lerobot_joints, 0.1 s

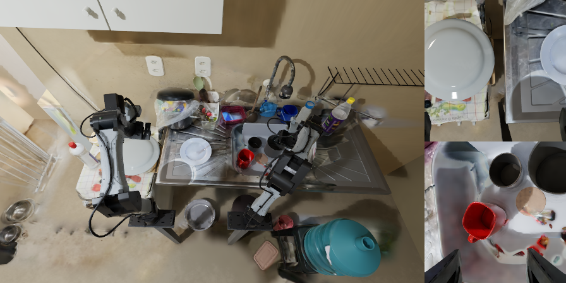R joints -35 103 88 -65 -30 -21, 352 -373 277, 42 32 -85, -10 -91 -40, 51. L joints 13 78 99 -84 6 12, 278 275 421, 45 0 -89, -1 -100 0, 98. Camera -185 -38 1098, 54 0 -84, 3 -100 2
{"right_j1.pos": -34.9, "right_j2.pos": 102.9, "right_j3.pos": 88.5, "right_j4.pos": -65.0, "right_j5.pos": -30.3, "right_j6.pos": -21.1, "right_grip.pos": 52, "left_j1.pos": 13.2, "left_j2.pos": 78.0, "left_j3.pos": 98.8, "left_j4.pos": -84.3, "left_j5.pos": 6.3, "left_j6.pos": 12.4, "left_grip.pos": 100}

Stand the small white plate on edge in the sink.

{"right_j1.pos": -32.3, "right_j2.pos": 100.2, "right_j3.pos": 80.7, "right_j4.pos": -63.3, "right_j5.pos": -34.9, "right_j6.pos": -16.7, "right_grip.pos": 44, "left_j1.pos": 13.2, "left_j2.pos": 78.0, "left_j3.pos": 98.8, "left_j4.pos": -84.3, "left_j5.pos": 6.3, "left_j6.pos": 12.4, "left_grip.pos": 100}
